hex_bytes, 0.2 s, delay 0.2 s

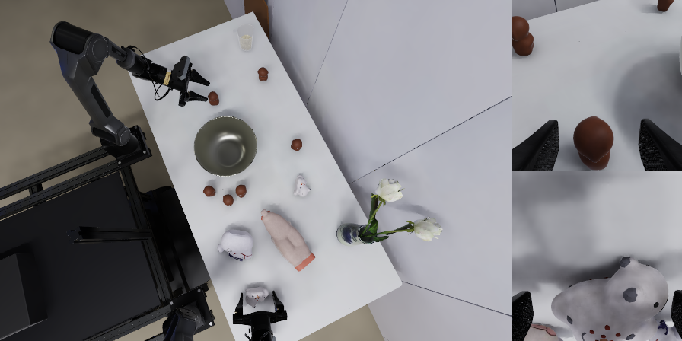R 8 926 -194, -8 78 62, -100 -6 -5, 96. L -180 859 497, 86 51 -8, -10 0 -100, 54. Camera 953, 0 97 23, 100 0 0

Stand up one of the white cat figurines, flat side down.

80380B8017FE7F47F718D800800800800800800731
